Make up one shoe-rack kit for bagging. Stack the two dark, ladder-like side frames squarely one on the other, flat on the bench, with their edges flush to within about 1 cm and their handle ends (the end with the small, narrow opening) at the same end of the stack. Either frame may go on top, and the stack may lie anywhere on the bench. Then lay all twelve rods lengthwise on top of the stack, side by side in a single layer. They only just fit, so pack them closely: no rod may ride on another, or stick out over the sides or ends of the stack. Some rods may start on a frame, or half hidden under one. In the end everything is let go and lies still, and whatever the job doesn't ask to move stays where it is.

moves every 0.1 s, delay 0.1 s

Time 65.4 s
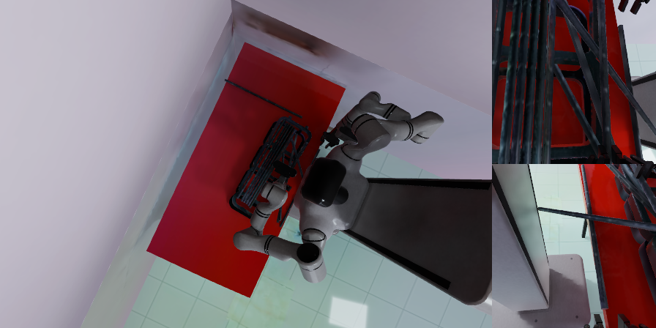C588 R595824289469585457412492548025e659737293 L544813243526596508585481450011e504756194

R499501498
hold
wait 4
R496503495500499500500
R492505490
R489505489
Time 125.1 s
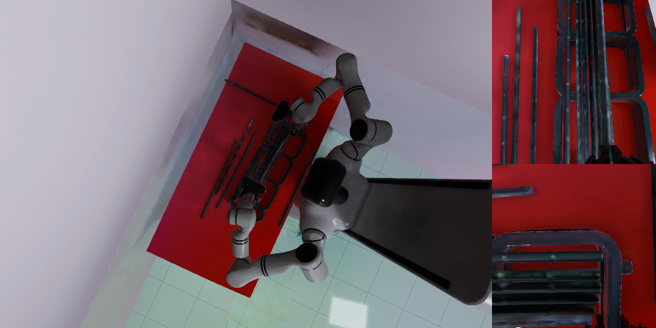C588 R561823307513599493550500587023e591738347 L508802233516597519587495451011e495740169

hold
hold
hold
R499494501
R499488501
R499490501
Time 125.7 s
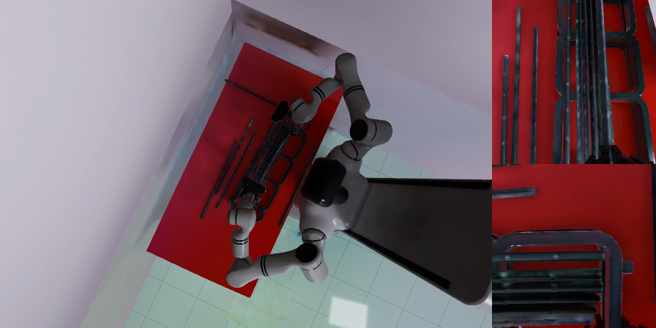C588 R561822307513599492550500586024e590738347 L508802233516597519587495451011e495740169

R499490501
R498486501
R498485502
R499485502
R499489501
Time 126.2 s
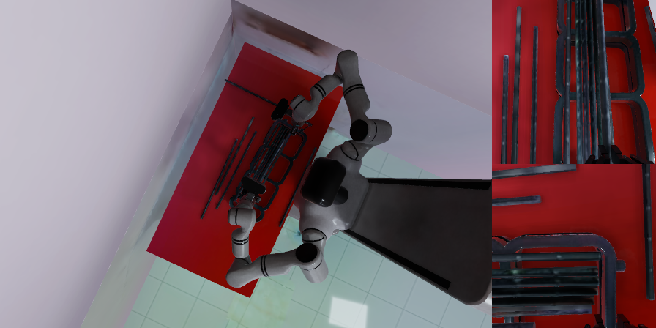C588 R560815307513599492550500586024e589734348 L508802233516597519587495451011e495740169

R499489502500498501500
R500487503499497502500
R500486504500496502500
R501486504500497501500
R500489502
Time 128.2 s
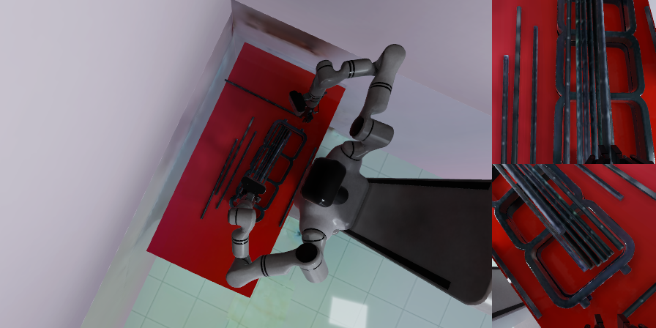C588 R567806318497596472461524589024e622723347 L508801233516597519587495451011e495740169

R514503496499492506500
R515504495499492506500
R509503498499495503500
R509502497499496503500 L504503502501500501491
R510503495499492506500 L508506503
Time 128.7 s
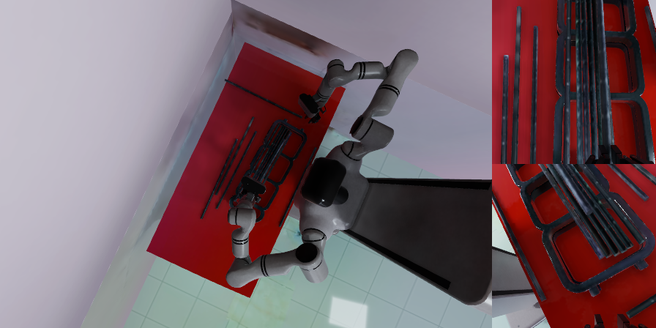C588 R573808317492595469445522581024e632723343 L508802234516597519587495451011e495741170

R514504493499492506500 L510507503
R510503495499495504500 L507506501
R510503495498495504500 L507506502500500501491
R510503495498493506500 L509508502
R513504494498493506500 L511508503
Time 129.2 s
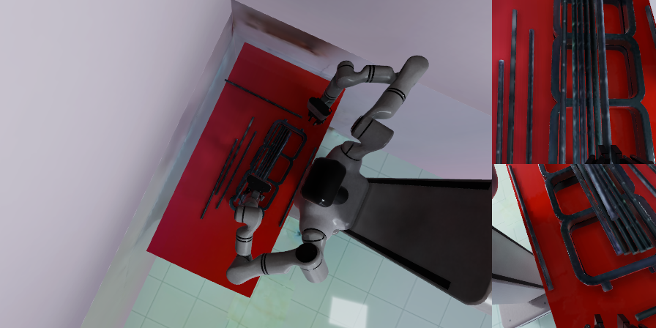C588 R578809315487593466432517571024e640723337 L512804236514597519587497450011e496743171

R510503495498495504500 L508506502
R510503495497496504500 L508506502
R511503494497494506500 L509507502501499500491
R513503493497494505500 L511508503
R510503494497495504500 L508507502
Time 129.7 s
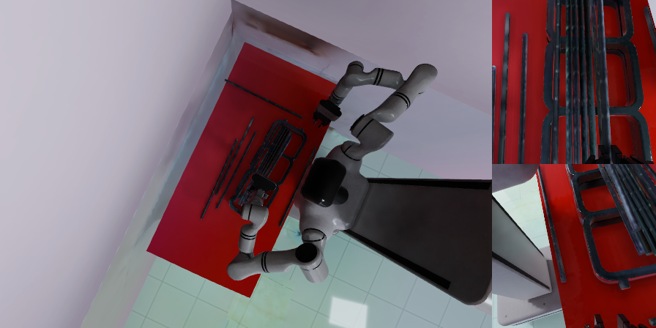C588 R584811312483590461422512561024e647724330 L517807237513597520587498450011e497746173

R506504492498496504500 L507506502500500500491
R504505489498496503500 L507506501
R504506487498496503500 L508505502
R504506487499496504500e506509489 L507505502501499500491
R504506487499496504500 L507505502
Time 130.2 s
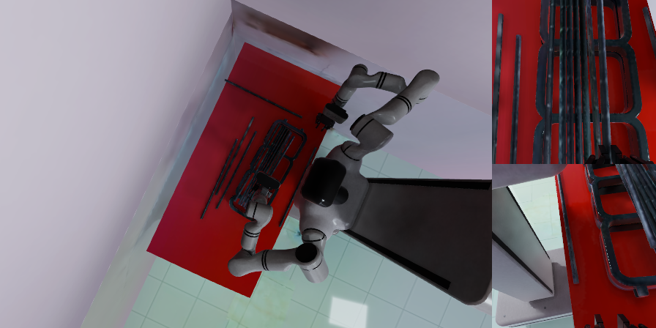C588 R588814308481588456416509554024e650726326 L520809239513597521587499450011e498748175

R502506486499496503500 L507506501500500500491
R500506486499497502500 L507506502
R498506486 L508506502
R498506487500498502500 L507505502500499501491
R499506487500498502500 L507505502
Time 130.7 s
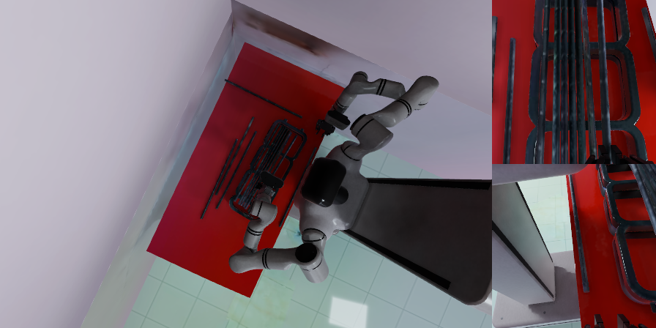C588 R588817301480586454413506549024e652729321 L524812240512597521587500450011e499750176

R499503492 L504503501
R499503492500499501500
R498504490500499501500
R498504489500499501500
R498504491500498502500
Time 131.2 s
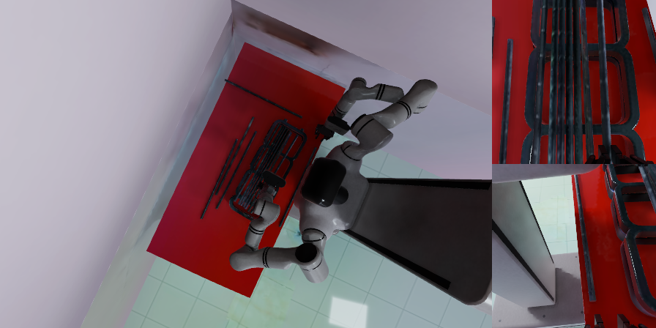C588 R588819296479586454412504547024e653732319 L525813241511597521587501450011e500751177

R499504491
R499503492
R498502492500499501500
R498502494
R499502495
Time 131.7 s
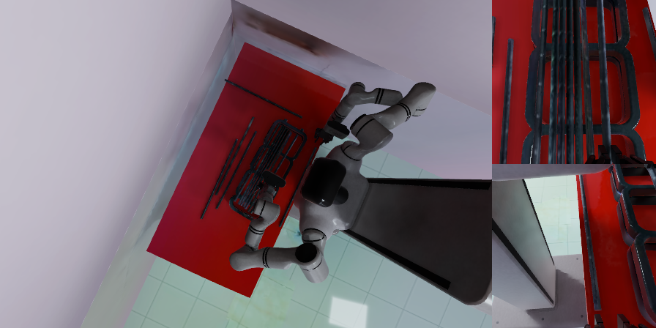C588 R588821292479586453411503545024e653734317 L525813241511597521587501450011e500751177

R499502495
R499502495500500501500
R498501495
R499501495500499501500
R499501495
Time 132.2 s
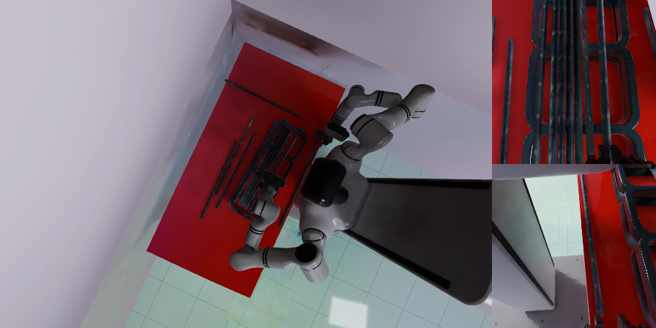C588 R588822290479586453410502544024e653735316 L525813241511597521587501450011e500751177

R499502495
R498502495500499501500
R498501495
R499501495
R499502495
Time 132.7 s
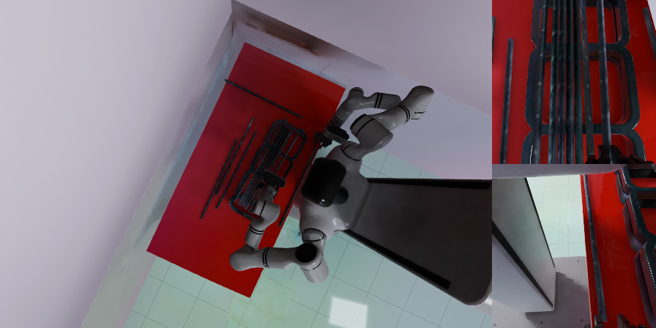C588 R587823288479586453410501543024e653736315 L525813241511597521587501450011e500751177

R499502495500499501500
R498500496
R499500498
hold
hold
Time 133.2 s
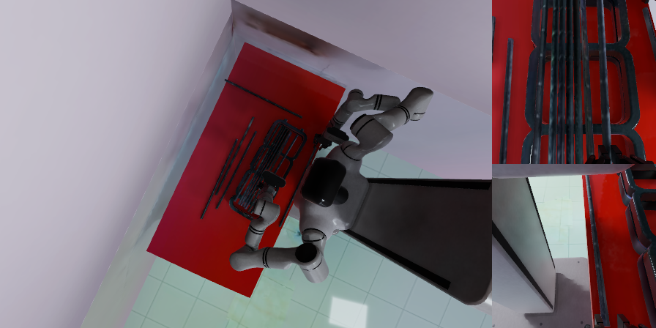C588 R587824286478585453409500542024e653737314 L525813241511597521587501450011e500752177

hold
R496505493 L503508499
R493510487 L505516499
R491511487 L504514500
R492511490 L501510501
R495511493 L498506501
R496510496 L497503502
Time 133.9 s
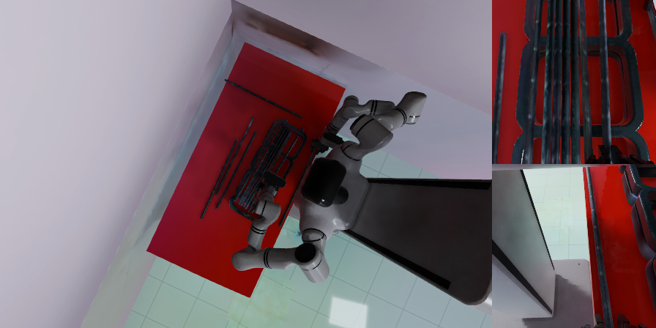C588 R585829281478585453409500542024e652742312 L526818240511597521587501450010e502754175

R498506498500501500489 L497502502501500500514
R498502499500501501489 L497501501501500500509
R500501500500500500479 L497495499500500500506
R501502500500500500484 L499487500
R500501500500500500489 L495474502
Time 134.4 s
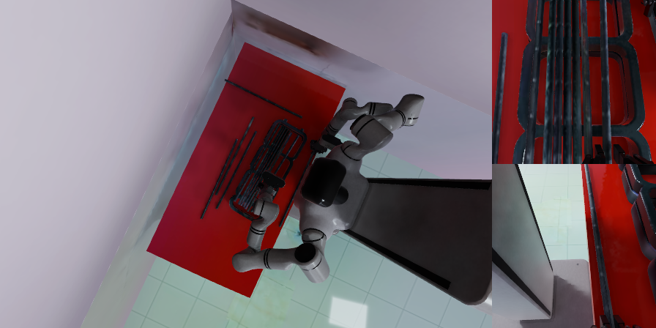C588 R584831280478585453410500543011e651744310 L526817240512597521587500451019e502753175

R500501500500500500489 L491464505
R500497501500500499489 L473477513499500502500
R499493501 L457492519e491488516
R498490502 L450496523499499502505e493489516
R498490501 L453497522499498502505
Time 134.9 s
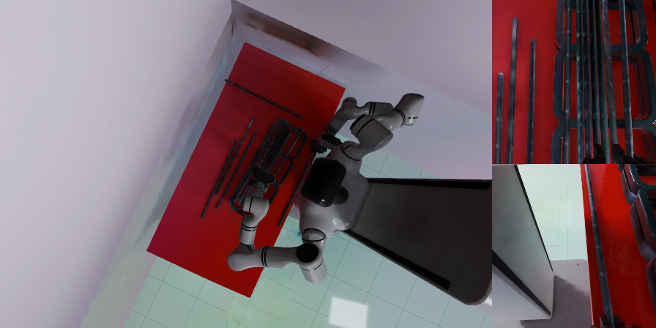C588 R583830281478585453410500543011e651744311 L512808245511597520588500452019e496747181

R498490501 L453496524500499502506
R498490501 L451496524499499501500
R499494501 L459495522
R500498500 L468495520500499502500
L484496512
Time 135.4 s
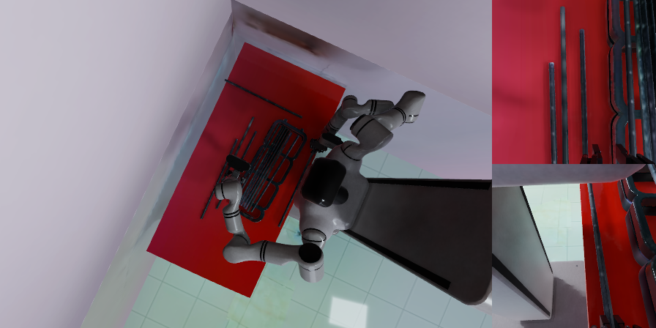C588 R582826281478585453410500543011e651743313 L489808254509598517589499455025e493740190

L496496507
L501497504
L501497504
L500497504
L500497504
L500498503
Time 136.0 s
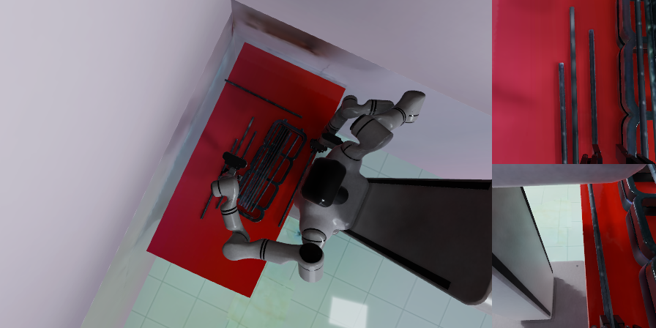C588 R583826281478585453410500543011e651743313 L487808256508598517589500455025e493738192

L500498502
hold
hold
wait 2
R499495504499500499490 L500506500
R499491507499501497490 L500512500
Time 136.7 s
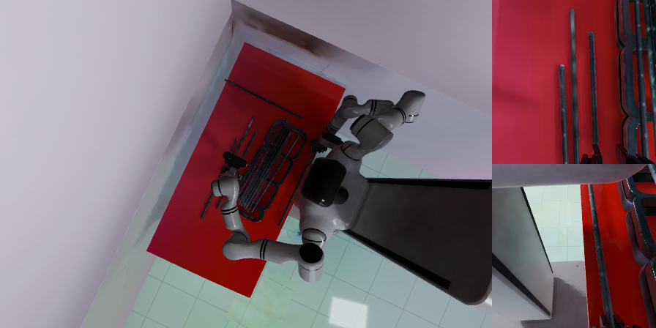C588 R582825281478585453410501543011e651742314 L487808257508598518589501454026e493738193

R499490509499500497490 L501516499
R499492507499499498490 L500515497
R500494507499500498490 L500515497
R500495506499500497490 L501517497
R500495506499500497490 L501518496
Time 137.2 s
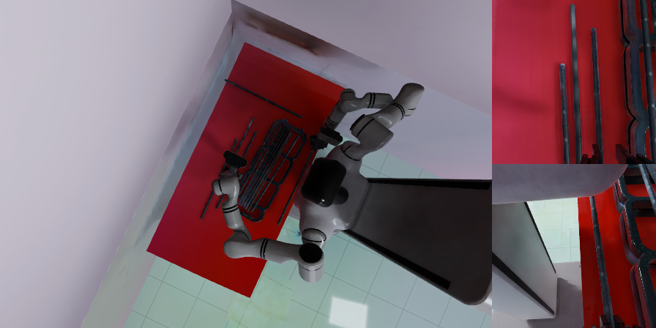C588 R582821285482585451410506543011e648741320 L486813258508598518589502454026e494741193

R499494506499500498490 L501517497
R500494506 L501517497
R500494506499500498490 L501518497
R500497504 L501513496
R498496506500501498490 L501512497
